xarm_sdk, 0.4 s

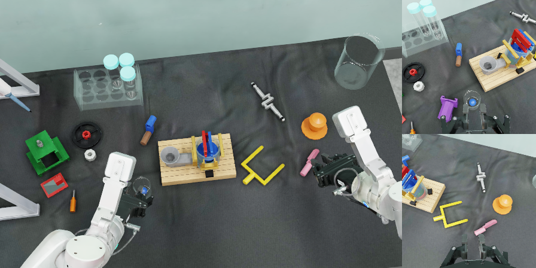R 444 -209 173, 66 26 -71, 37 -93 0, 17. L 441 169 125, 71 -26 -65, -39 -92 -6, 17. Camera 86 69 1083, 44 -5 -90, -11 -99 0
right.set_servo_cartesian([444.3, -209.1, 172.6, 179.8, -45.1, 22.0])
right.set_gripper_position(211)
left.set_servo_cartesian([441.4, 169.1, 125.1, -174.9, -49.1, -26.9])
left.set_gripper_position(212)

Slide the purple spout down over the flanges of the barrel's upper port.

right.set_servo_cartesian([444.4, -209.2, 172.6, 179.8, -45.1, 22.0])
right.set_gripper_position(210)
left.set_servo_cartesian([447.8, 228.7, 102.6, -176.8, -41.0, -32.1])
left.set_gripper_position(216)
